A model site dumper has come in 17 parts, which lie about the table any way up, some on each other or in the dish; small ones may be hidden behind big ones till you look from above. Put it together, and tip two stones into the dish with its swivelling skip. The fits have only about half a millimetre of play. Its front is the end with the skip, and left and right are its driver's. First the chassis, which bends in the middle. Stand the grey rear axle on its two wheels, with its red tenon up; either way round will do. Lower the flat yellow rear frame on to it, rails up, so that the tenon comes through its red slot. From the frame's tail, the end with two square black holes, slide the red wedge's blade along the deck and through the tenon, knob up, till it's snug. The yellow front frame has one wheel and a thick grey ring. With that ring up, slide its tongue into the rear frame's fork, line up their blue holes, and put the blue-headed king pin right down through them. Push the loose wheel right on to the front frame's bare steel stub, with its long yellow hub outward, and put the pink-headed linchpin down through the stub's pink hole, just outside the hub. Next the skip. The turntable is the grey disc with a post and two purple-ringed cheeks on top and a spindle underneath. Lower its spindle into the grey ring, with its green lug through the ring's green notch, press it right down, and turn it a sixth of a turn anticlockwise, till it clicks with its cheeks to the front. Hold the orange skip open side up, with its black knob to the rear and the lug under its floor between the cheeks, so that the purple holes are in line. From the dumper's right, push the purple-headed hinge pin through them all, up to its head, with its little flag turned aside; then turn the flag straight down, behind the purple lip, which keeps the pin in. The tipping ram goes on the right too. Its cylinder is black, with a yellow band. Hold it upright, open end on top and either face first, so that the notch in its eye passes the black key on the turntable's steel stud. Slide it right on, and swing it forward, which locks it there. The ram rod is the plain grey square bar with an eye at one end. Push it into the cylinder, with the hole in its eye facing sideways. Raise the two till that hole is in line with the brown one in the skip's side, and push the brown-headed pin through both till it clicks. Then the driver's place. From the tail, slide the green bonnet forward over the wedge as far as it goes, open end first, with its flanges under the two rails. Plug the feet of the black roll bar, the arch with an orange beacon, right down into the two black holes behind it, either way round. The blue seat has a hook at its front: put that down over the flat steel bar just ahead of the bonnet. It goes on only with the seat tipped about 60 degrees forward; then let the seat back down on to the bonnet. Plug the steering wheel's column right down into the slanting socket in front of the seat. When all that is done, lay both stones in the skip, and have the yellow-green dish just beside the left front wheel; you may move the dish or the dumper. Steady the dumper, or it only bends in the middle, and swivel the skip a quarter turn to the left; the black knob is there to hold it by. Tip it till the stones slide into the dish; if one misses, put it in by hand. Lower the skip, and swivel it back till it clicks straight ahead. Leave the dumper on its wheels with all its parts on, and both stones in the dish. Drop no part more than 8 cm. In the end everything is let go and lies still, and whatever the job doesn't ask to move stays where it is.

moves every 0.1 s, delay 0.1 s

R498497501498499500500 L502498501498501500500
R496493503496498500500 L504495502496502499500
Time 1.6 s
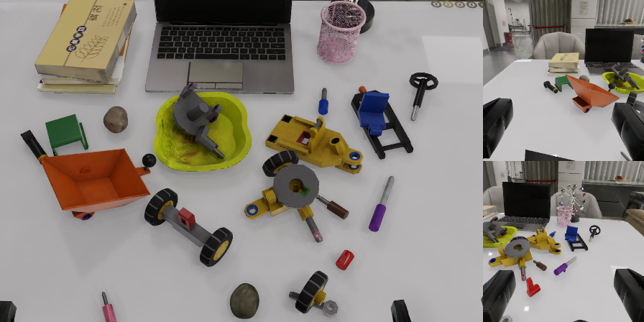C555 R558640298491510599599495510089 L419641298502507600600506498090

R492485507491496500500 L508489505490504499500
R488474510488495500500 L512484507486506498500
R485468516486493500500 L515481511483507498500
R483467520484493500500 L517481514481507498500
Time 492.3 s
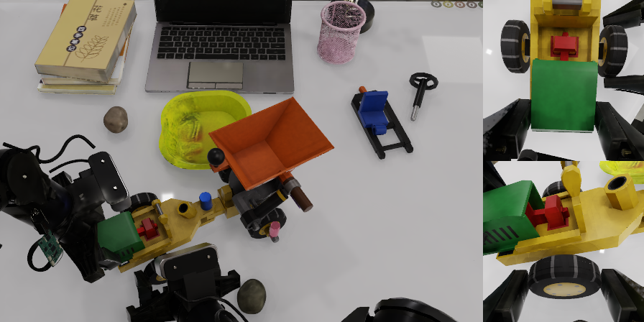C555 R471674322449548572586526544064 L451663326526596513542501409054

L505502502500499499490
L506501502499498500490
L507501503499499500490
L507501503499501501490
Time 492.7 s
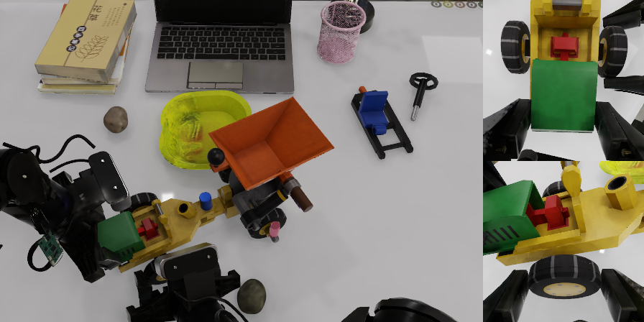C555 R471674322449548572586526544064 L452663327526596513542501409054

L506501503500502500490
L504501502500502499490
L503502502
L504502502500500497490
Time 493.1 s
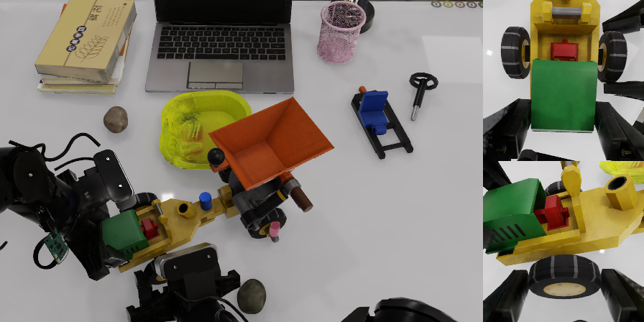C555 R471674322449547572586526544064 L453663327526596513541501409054

L505502502
L505501502500499498490
L505501502500499499490
L505501502499499500490
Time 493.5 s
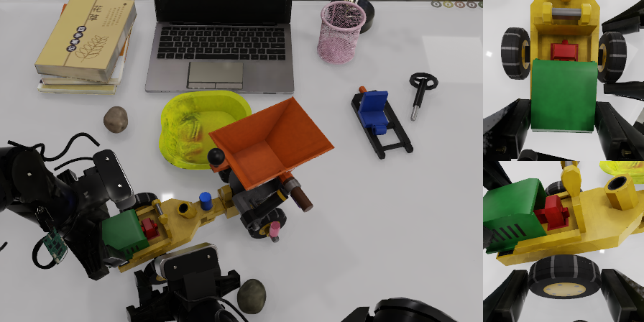C555 R471674322449547572586526544064 L453663327527595513541501409054

L505501502
L505501502
L504501502
L503501501
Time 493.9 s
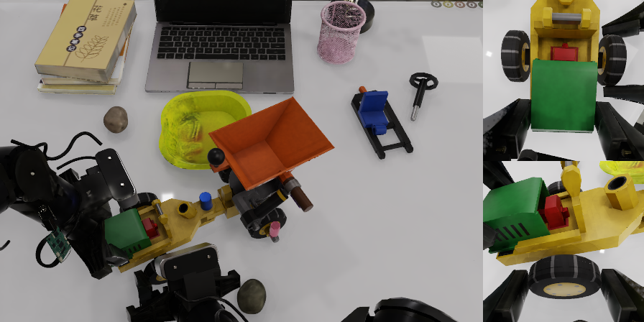C555 R471674322449547572586526544064 L454663328527595513542501409054

hold
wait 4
L501501501499499500490
L502501501
L503501501
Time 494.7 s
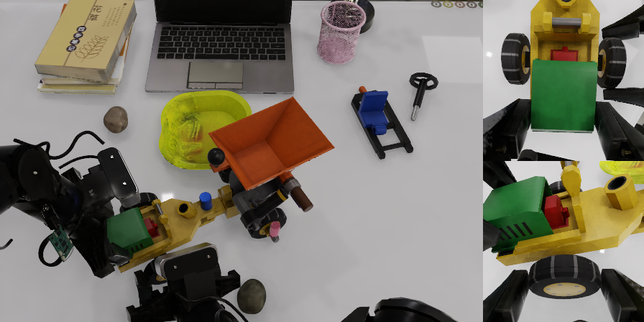C555 R471674322449547572586527543064 L454663328527595513542500409054

L503501502
L503501502499501500490
L502501502
L502501501500501499490
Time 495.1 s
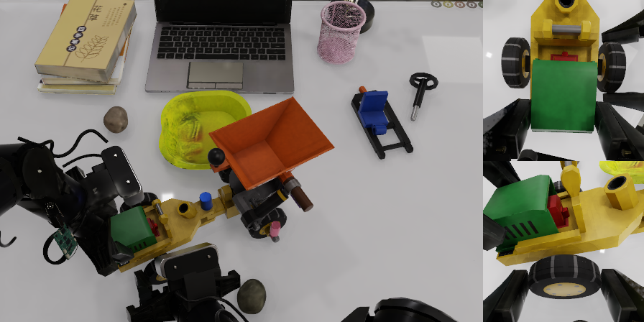C555 R471674322449547572586527543064 L456663329528595513542500409054

L502501501
L502501501500499499490
L503501502
L504501502499498499490
L505501502499498500490
L506501503499499500490
L505501502499500501490
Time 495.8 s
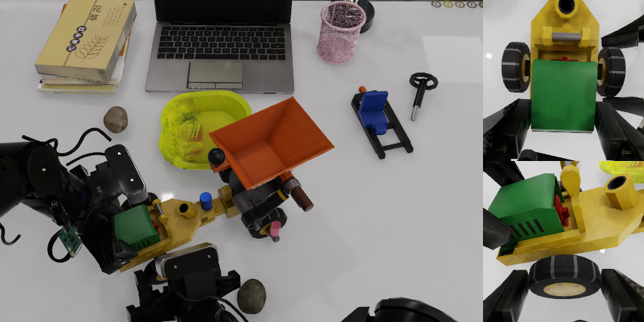C555 R471674322449547572586527543064 L457663329528595513542500409054

L503501501499501500490
L502501501500501499490
hold
L501501501500499499490
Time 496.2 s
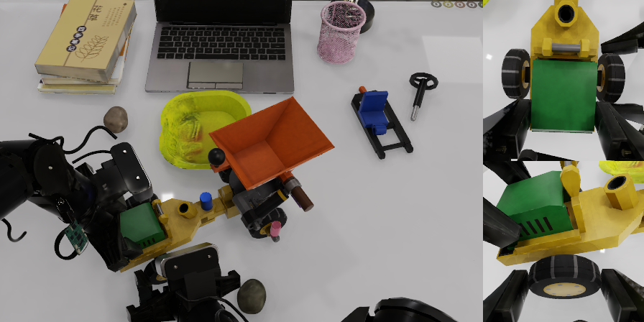C555 R471674322449547572586527543064 L459663330528595513542500409054

L502501501
L503501501499498500490
L504501502
L504501502
L502501501
L502501501499500500490
L502501501
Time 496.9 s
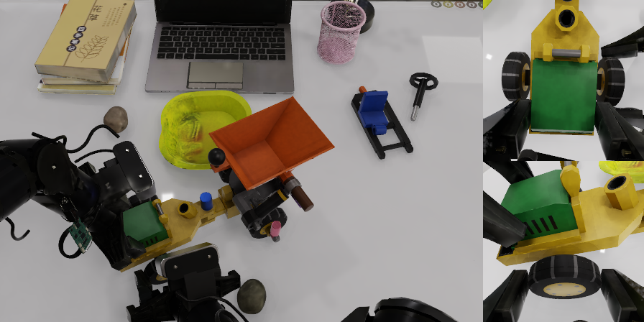C555 R471674322449547572586527543064 L459663330528595514542500409054

hold
hold
hold
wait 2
L501501500499500500514
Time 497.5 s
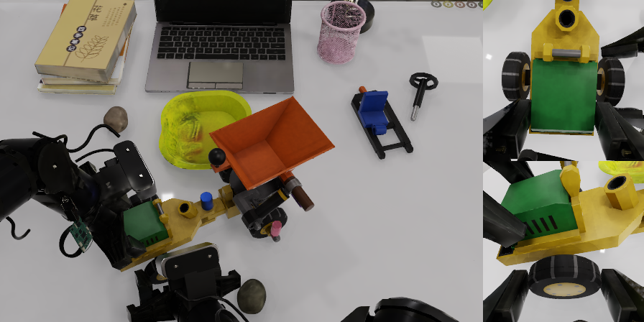C555 R471674322449547572586527543064 L460663331528595514542500409054

L501501500499500500510
L501501500499500500508
L498496500
L498493501
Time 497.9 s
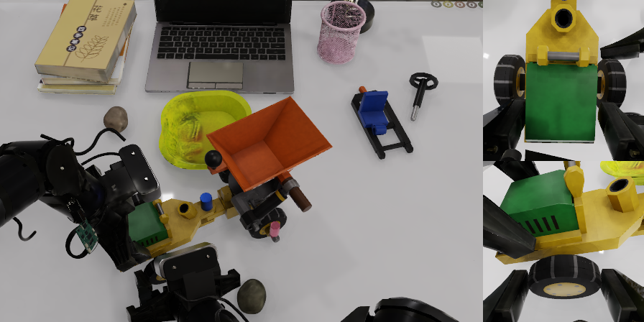C555 R471674322449548572586525544064 L461665330528595512542499409063

L498493501
L498494500
L498495499
L497492498
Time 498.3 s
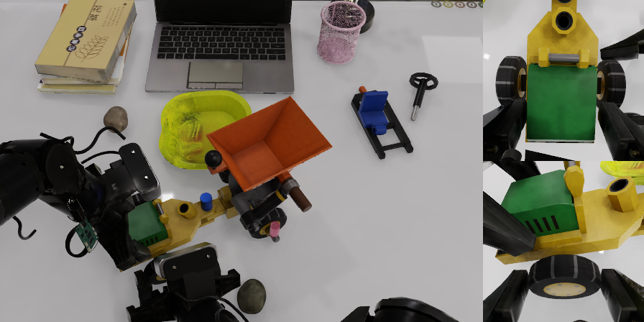C555 R471674322449548572586526544064 L461664331528595512542499409063

L496488498
L493479497
L490472497
L489474497
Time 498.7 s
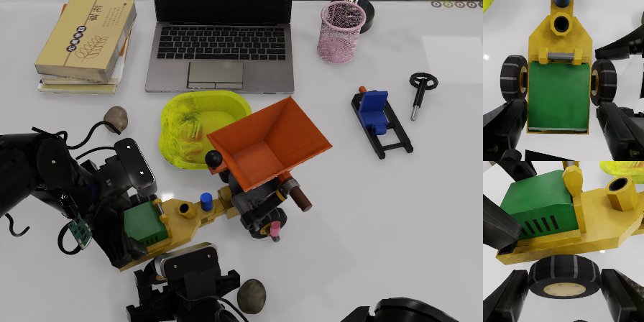C555 R471674322449547572586527543064 L460659330529595512542499409063

L490479497
L493489498
L495496499
R501499500500501500514 L496500500
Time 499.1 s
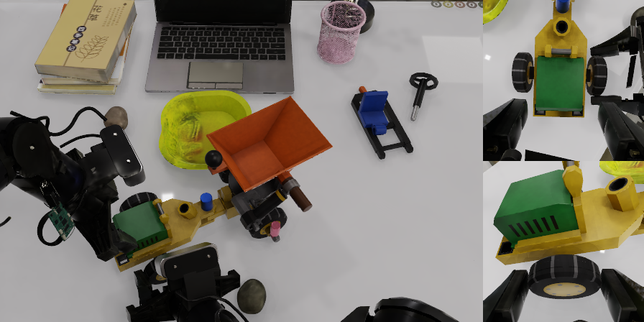C555 R471674322449547572586527543064 L458652329529595512542499409063

R501499500500501500510 L497501501
R504497495500501500505 L497501501
R508493491 L497501501
R511491487 L498501501
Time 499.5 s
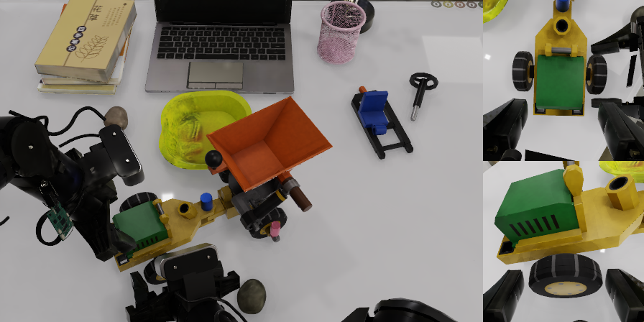C555 R471673321449548572586527543074 L458652329529595512542499409063

R512491487 L499501501
R511492488
R510494490
R509496492
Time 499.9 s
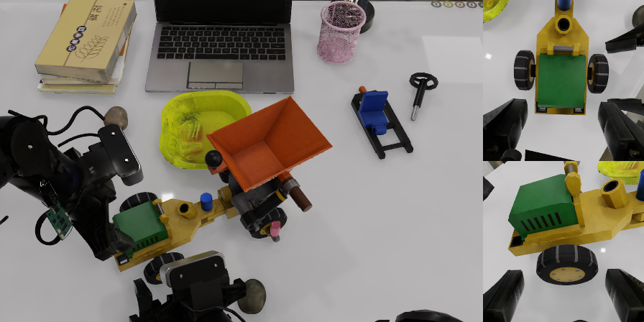C555 R473670317449547572586528543074 L457652329529595512542499409063

R508498494
R508498494
R508498494
R508497493
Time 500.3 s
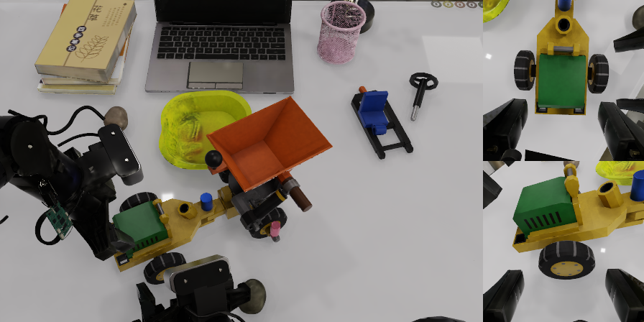C555 R475669315449547572586528543073 L457652329529595513542499409063

R507499494
R506500496
R505502498
R505502499
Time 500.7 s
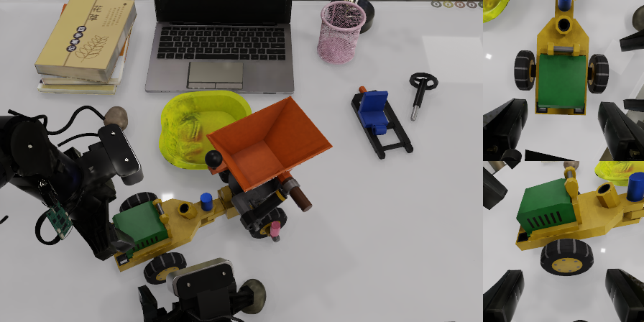C555 R476668314449547572586528543073 L457652329529595513542499409063

R504503499
R504503499
R503502499
R502501500
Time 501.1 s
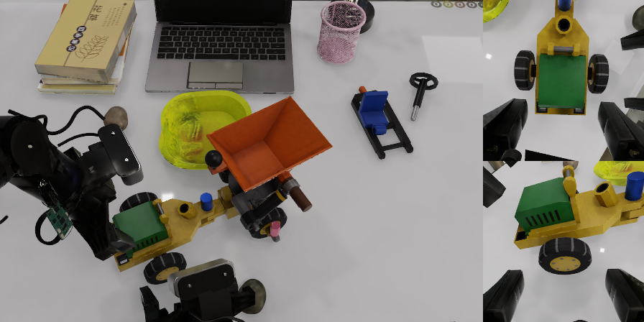C555 R477668314449547572586527543073 L457652329529595513542499409063

hold
hold
hold
R501496501500500501500
R502491502500500502500
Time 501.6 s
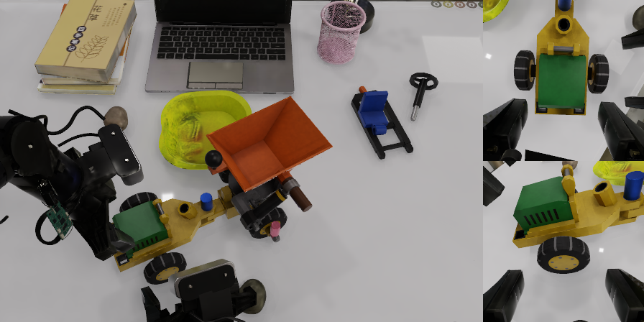C555 R477668314449547572586527543073 L457652329529595512542499409063

R505477505501500505500
R507467508502501507500
R511456510503501509500
R514449510504500510500
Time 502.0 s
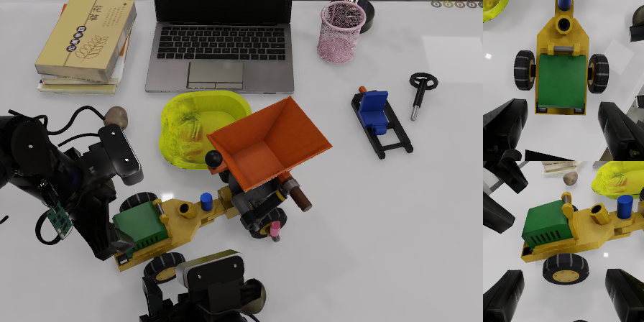C555 R478659315447542574585532542073 L457652329529595512542499409063

R518445508504500511500
R520444507505499511500
R523445505505499510500
R524445504506499510500
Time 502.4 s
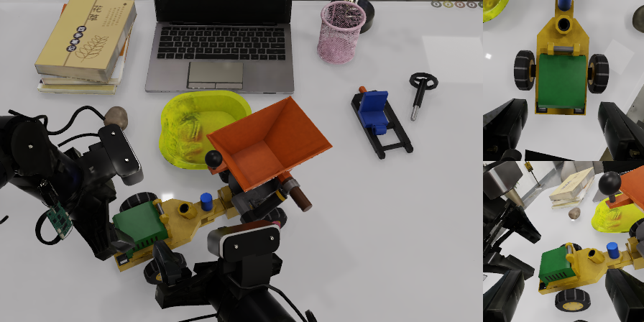C555 R485639319444529577580543542073 L457652329529595512542499409063

R517455510504499506500
R509464518503499503500
R496479530500498498500
R488487537498497495500
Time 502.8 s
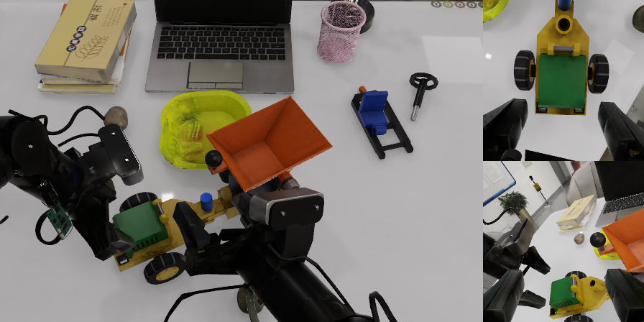C555 R492623323443520579576549543073 L457652329529595512542499409063

R487497528498497495500
R488505529496498494500
R490507532495499494500
R492506539495499493500
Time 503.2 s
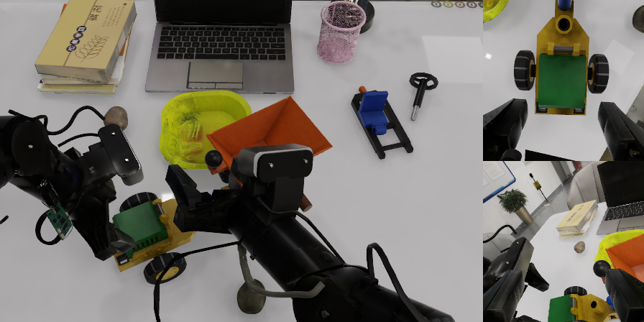C555 R489620332442522578577547543073 L457652329529595512542499409063

R494507541495499493500
R498508543495499492500
R502509544495500493500
R503507533496500495500
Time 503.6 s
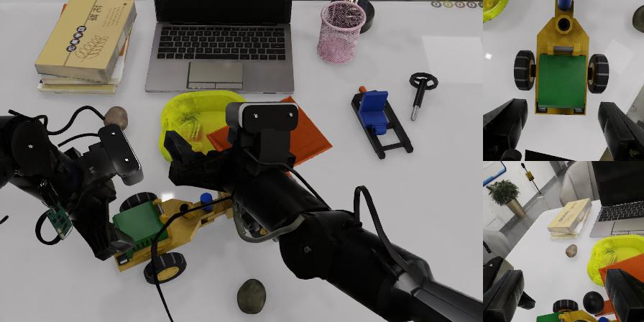C555 R488621345444530578580543541073 L457652329529595512542499409063

R506507532496500495500
R509507536495501495500
R511506537495501495500
R515507538494502495500
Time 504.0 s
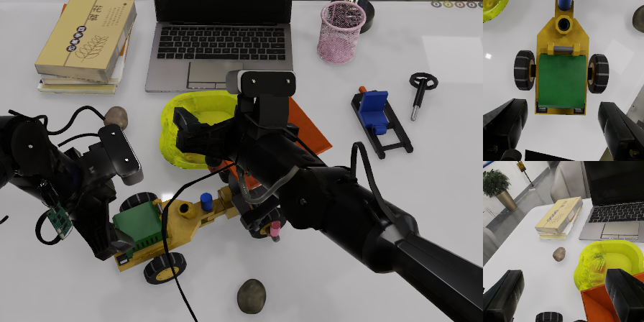C555 R490623356447536577583540539073 L457652329529595512542499409063

R517507538494502495500
R517506534495502496500
R520506533495502496500
R523506533495503496500
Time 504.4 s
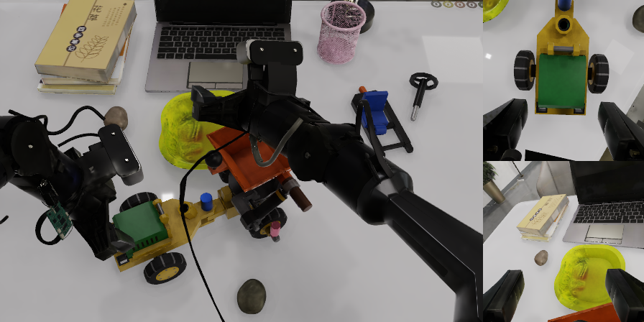C555 R495627368451543576586536536073 L457652329529595512542499409063

R519503525496502497500
R522503525496502497500
R525503527496503497500
R520501521497502498500
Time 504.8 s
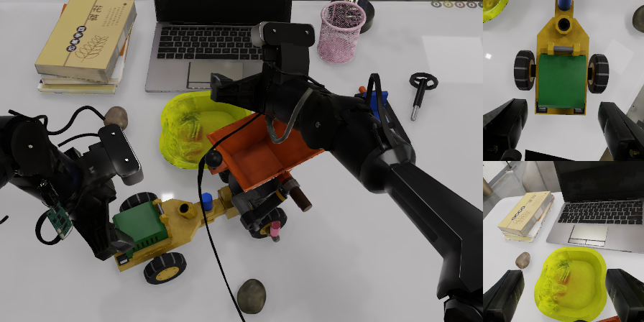C555 R502630377455549575589532532073 L457652329529595512542499409063

R524502521496503498500
R527502522495503498500
R526501521496503498500
R531502520496503498500
